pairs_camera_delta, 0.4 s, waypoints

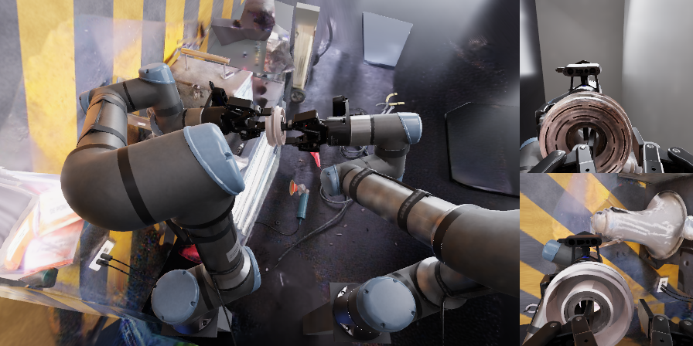R 62 -104 732, -97 1 26, 22 55 81, 54. L 24 -137 687, 97 0 -26, -22 -54 -81, 43. Camera 1814, 0 -52 -85

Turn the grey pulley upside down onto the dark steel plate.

R: position x=-2 y=-1 z=-1 rotation rx=+0.4 ry=-0.2 rz=+0.0 grip=-42 | L: position x=+0 y=+0 z=+0 rotation rx=+0.1 ry=+0.3 rz=+0.0 grip=-40
